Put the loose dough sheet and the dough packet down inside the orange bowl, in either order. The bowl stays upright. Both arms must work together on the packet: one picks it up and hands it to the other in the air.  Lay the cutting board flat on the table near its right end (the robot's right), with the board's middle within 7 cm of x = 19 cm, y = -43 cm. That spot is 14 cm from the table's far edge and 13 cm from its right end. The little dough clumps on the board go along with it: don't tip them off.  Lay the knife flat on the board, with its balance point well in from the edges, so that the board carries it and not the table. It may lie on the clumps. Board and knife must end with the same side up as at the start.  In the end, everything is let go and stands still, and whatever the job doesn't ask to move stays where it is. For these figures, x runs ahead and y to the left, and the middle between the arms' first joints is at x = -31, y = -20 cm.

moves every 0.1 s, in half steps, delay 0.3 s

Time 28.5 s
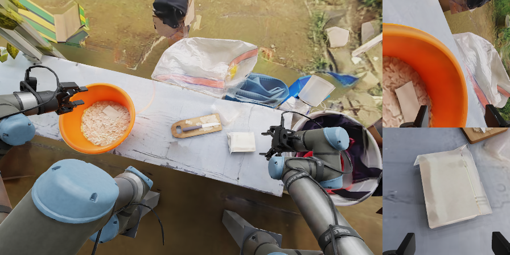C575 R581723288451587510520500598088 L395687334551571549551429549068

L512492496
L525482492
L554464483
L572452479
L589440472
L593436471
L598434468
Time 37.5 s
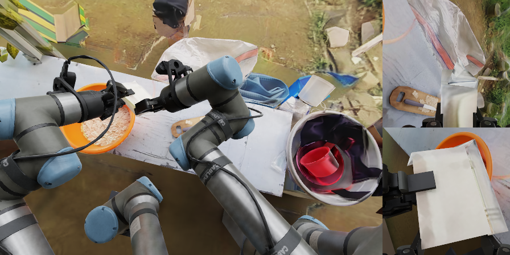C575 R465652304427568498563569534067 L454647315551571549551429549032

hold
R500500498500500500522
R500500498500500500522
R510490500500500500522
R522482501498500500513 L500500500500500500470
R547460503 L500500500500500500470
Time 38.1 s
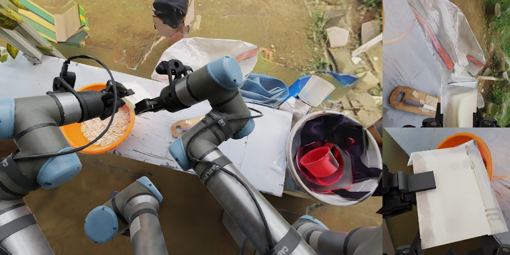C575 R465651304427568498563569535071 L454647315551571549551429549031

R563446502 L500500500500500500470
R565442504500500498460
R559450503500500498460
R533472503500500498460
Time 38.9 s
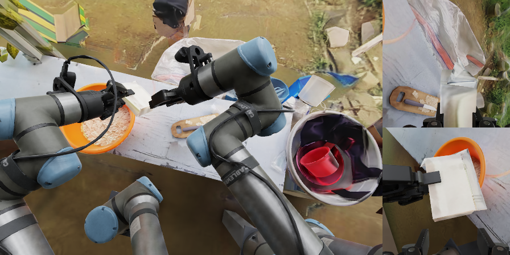C575 R478638304427568497563569535054 L454647315551571549551429549031

R502506500
R502506500
R502506500
R502504502
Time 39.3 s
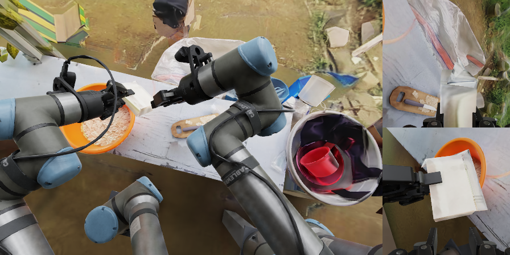C575 R478638304427568497563569535041 L454647315551571549551429549031

R502504502
R500504500
hold
hold
R502504502
R502504502
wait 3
L483514509500498500490
L432556533498494498490
L365618556497490496490
L309672559495486495490
L289704535496484490490
L296712504498482488490
L326700475502482488490
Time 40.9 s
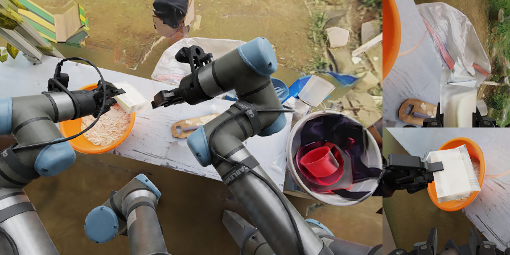C575 R478639304427568497563569535041 L439660321550571550548430552031

L373658463503484491490
L426600467503490493490
L469544485
L493512495
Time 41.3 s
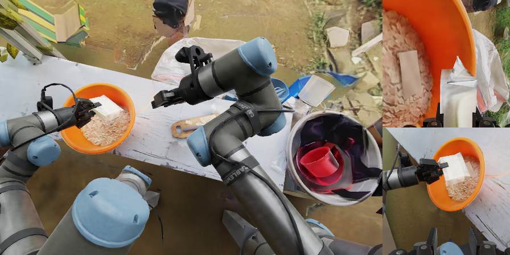C575 R478639304427568497563569535041 L405697322549568555537427558031

hold
hold
hold
L500508502
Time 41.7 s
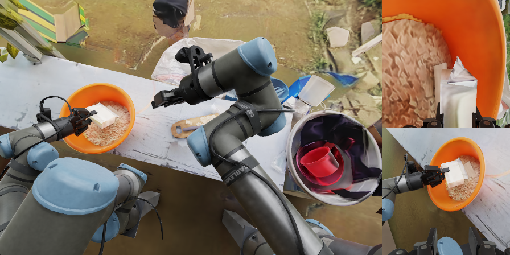C575 R478639304427568497563569535041 L398706318548567557534426558031

L500520502
L500526500
L502524500
L502518500
L500514500
L500508500500500500518
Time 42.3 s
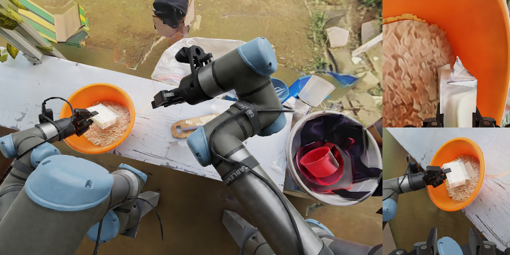C575 R478639304427568497563569535041 L398709319548567557534426558031

L500504500500500500518
L500502500500500500535
L500500500500500500530
L498500500500500500535
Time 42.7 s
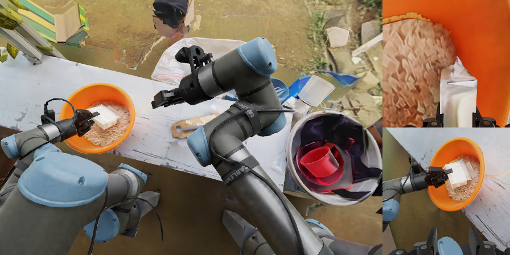C575 R478639304427568497563569535041 L398711319548567557534426558033

L498500500500500500523
L498500502500500500521
L498500502500500500509
L493490493
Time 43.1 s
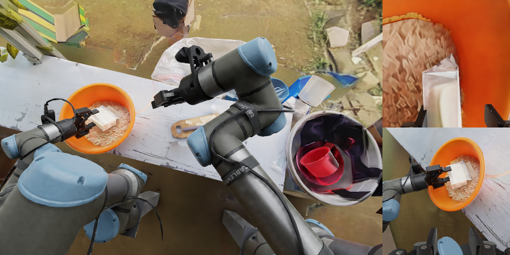C575 R478639304427568497563569535041 L398711319548567557534426558072

L490482485
L484466478
L485460480
L488436486
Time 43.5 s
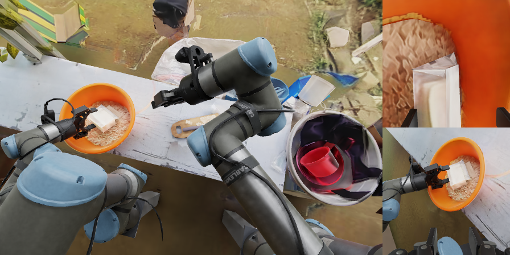C575 R478639304427568497563569535041 L398711318549566557534426558087

L493420491
L494404489
L495402483
L495414479
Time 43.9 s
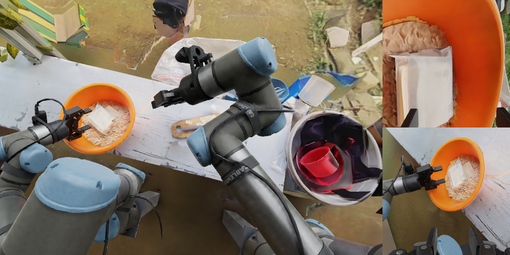C575 R478639304427568497563569535041 L396702315549566557533426558087

L495428481
L496462488
L497484494
hold
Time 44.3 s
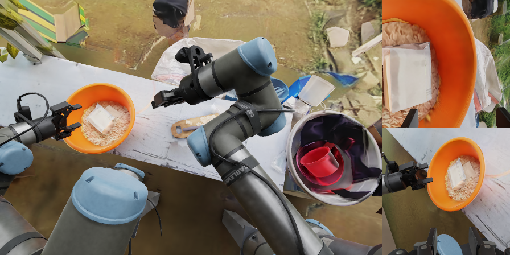C575 R478639304427568497563569535041 L395686313549566557534426558087

hold
R496522503497502494500
R487580510493506481500
R480662515490510461500
R480732513487514443500
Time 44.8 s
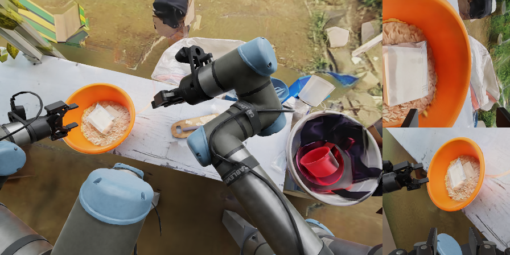C575 R478639304427568497563569535041 L394682312548566557534426558087

R490772504489514431500
R507780493492514424500
R522762484498510423500
R533722481503506431500
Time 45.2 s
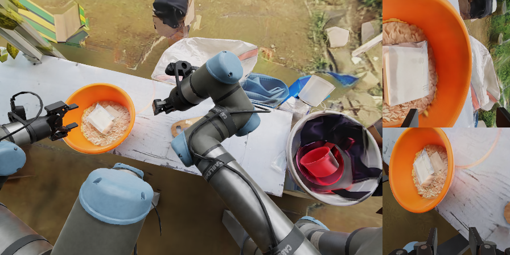C575 R476669307446584497581553526041 L394682312548567557534426558087

R534668483505502444500
R526604486506500463500
R511546494503500483500
R501512496
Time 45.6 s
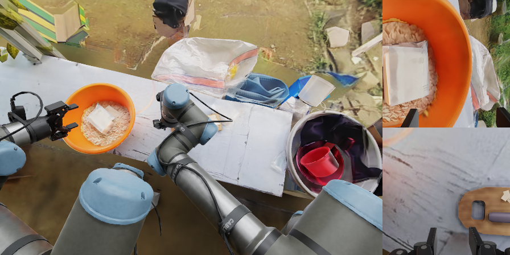C575 R480714305488599498597512520041 L394682312548567557534426558087

hold
hold
hold
hold
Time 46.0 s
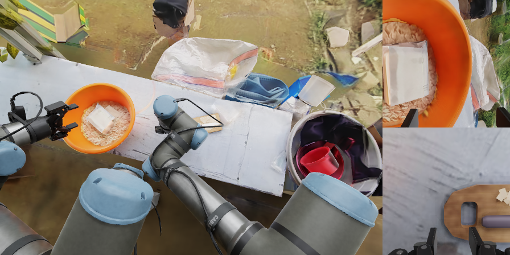C575 R482723303500600500598500520041 L394682312548567557534426558087

R499506506
R498514511
R498522514
R498522514
R500524512
R500524510
R499522506
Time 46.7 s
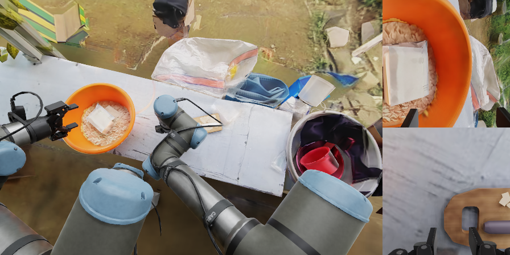C575 R482726305500600500598500520041 L394682312548567557534426558087

R500522502
R500518500
R502514500
R500506502500498500460
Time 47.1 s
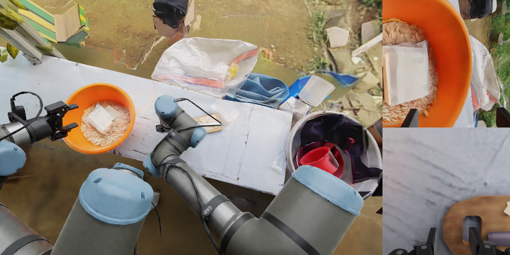C575 R482730306500600500598500520041 L394682312548567557534426558087

R500504502500498500460
R500502502500500500460
R500500502500500500475
R500500502500500500476
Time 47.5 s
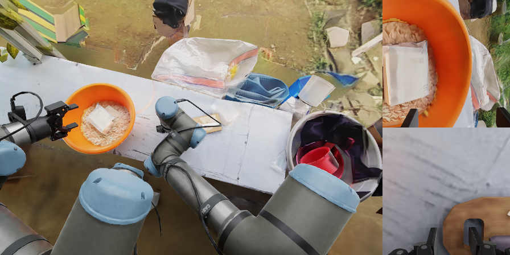C575 R482732306500600500598500521033 L394682312548567557534426558087

R500500502500500500476
R500486502500500500476
R500470502
R500452500
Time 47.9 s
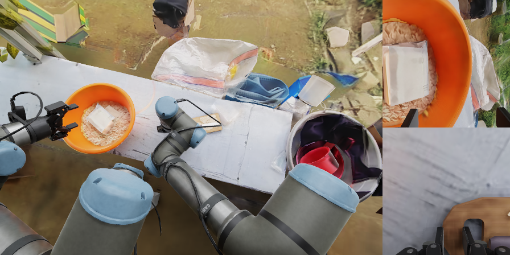C575 R482732306500600500598500521025 L394682312548567557534426558087

R498442500
R498460500
R498480502
R498496502
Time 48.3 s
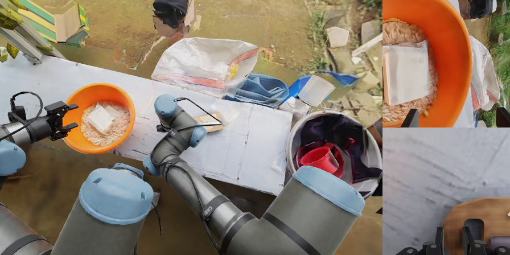C575 R482727306500600500598500521025 L394682312548567557534426558087

R498496502
R498496500
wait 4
R506498499
R524498500500494500490
R551496502500488500490
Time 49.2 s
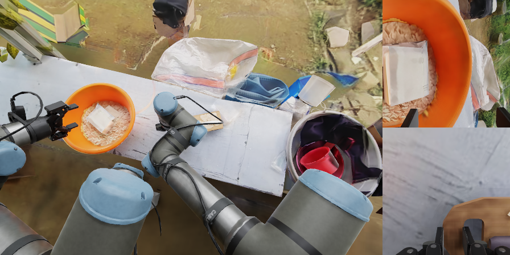C575 R482724306500600500598500521025 L394682312548567557534426558087

R581496501500480500490
R605494498500474500490
R624494492500468500490
R640494488502464500490
R650496478502462500490
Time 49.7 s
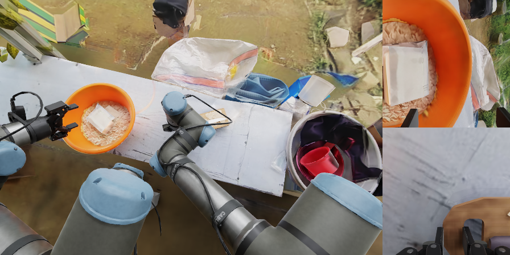C575 R492723306500600500596500529025 L394682312548567557534426558087

R657498469502460500490
R657500459500458500490
R656504449500458500490
R651508442500458500490
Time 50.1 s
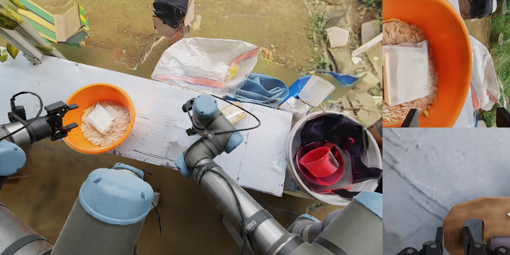C575 R517722303500600501587500550025 L394682312548567557534426558087

R642510437500460500490
R629510435500462498490
R613512435500466498490
R596512440500470500490
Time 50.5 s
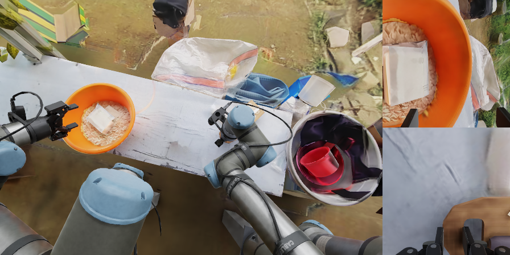C575 R544723294500600500571500571025 L394682312548567557534426558087

R577512447500474500490
R556508459500480500490
R534506474500488500490
R517502489
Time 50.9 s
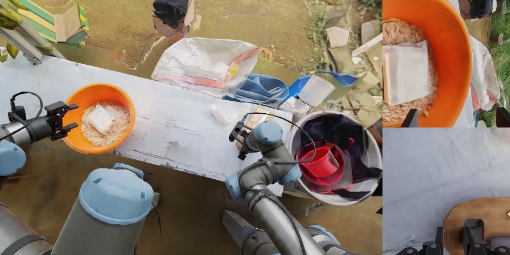C575 R564725282500600500554500584025 L394682312548567557534426558087

R504502497
R500500500
hold
hold
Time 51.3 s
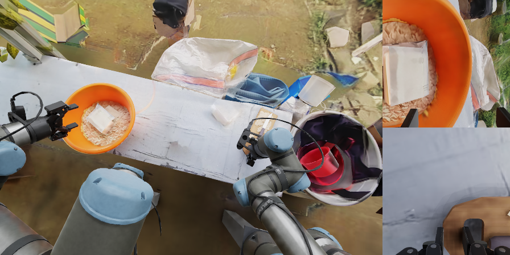C575 R570726278500600500548500588025 L394682312548567557534426558087

R500512500
R500522500
R502530500
R502528500
R502524500
R500518498
R500510498500500500514
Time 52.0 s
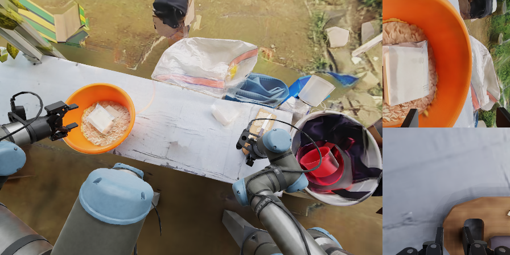C575 R569729278500600500548500588025 L394682312548567557534426558087

R500506498500500500513
R500504500500500500513
R500504500500500498508
R500486500
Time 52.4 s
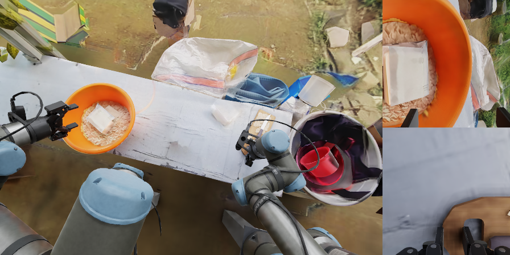C575 R569731278500600500548500588027 L394682312548567557534426558087

R500468500
R505432507
R508412515
R522400539
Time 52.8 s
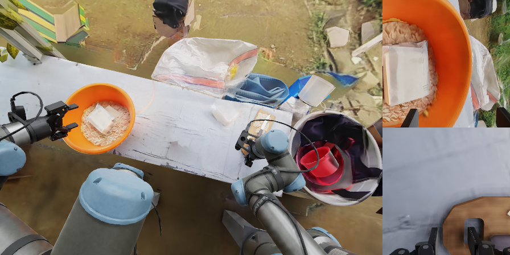C575 R569730278500600500548500588038 L394682312548567557534426558087

R533404557
R542408572
R542410572
R536426561
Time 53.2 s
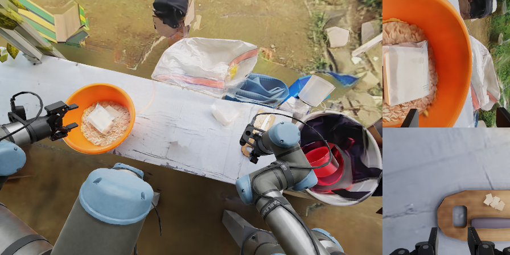C575 R572715282500600500548500588038 L394682312548567557534426558087

R530438550
R518468525
R508486513
hold
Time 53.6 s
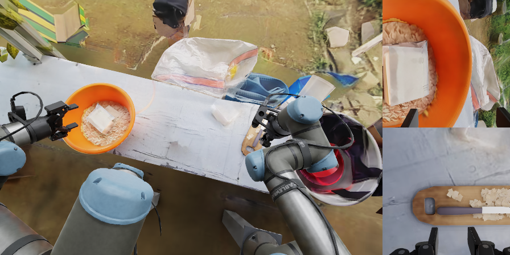C575 R578700294500600501548499588038 L394682312548567557534426558087

hold
hold
hold
hold
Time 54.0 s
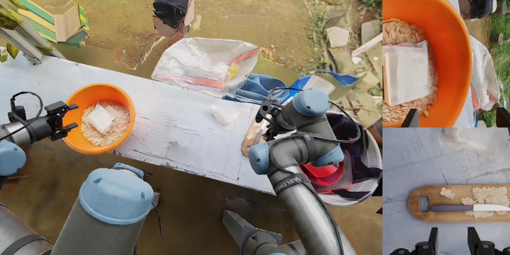C575 R580696296500600500548499588038 L394682312548567557534426558087

hold
hold
hold
hold
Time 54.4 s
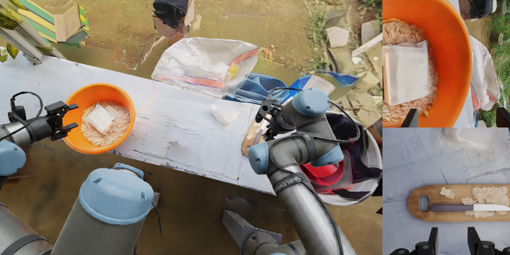C575 R580697296500600500548500588038 L394682312548567557534426558087

hold
hold
hold
hold
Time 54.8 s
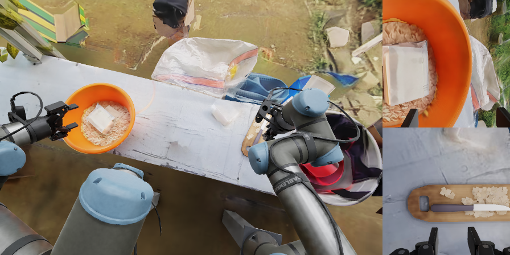C575 R580697296500600500548500588038 L394682312548567557534426558087

hold
hold
hold
hold
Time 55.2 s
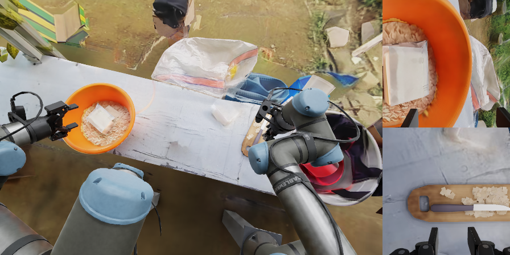C575 R580697296500600500548500588038 L394682312548567557534426558087

done
